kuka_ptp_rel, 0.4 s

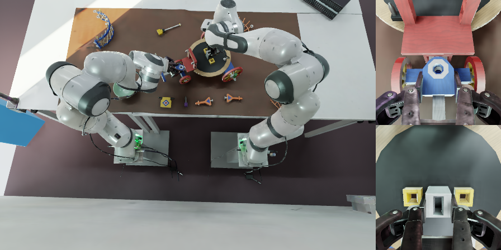R joints 15 8 14 -116 7 126 -90, 500 -99 123, -5 12 -99, 91 43 0, 33. L joints -43 -6 2 -148 -98 159 120, 414 85 80, 29 -63 -72, -91 -41 0, 41. Camera -219 11 1142, 25 1 -97, 3 -100 0

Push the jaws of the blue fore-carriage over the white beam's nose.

R: PTP_REL {A1 0.00, A2 0.07, A3 -0.10, A4 -0.09, A5 0.00, A6 0.13, A7 -0.05}
R: GRIP(46.8)
L: PTP_REL {A1 0.11, A2 -0.02, A3 0.10, A4 -0.25, A5 -0.08, A6 -0.21, A7 0.01}
L: GRIP(54.7)
